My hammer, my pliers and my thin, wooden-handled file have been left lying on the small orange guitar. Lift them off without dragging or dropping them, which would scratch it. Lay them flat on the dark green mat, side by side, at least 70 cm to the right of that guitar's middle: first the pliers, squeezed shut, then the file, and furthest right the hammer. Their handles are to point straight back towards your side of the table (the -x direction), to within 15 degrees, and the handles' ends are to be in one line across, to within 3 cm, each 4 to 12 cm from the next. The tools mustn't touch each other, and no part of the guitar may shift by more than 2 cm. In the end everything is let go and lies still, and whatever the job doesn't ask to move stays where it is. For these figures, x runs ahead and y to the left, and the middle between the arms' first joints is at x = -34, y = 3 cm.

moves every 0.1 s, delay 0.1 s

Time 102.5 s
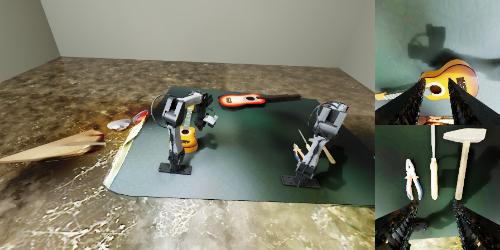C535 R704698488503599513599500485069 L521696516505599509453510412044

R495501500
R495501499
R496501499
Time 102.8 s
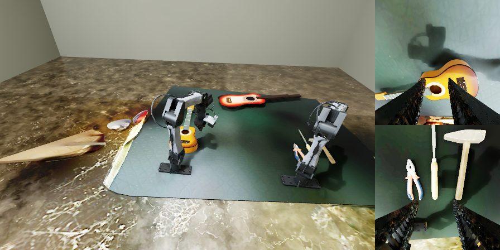C535 R703698488502599514599500485069 L521696516505599509453510412044

done
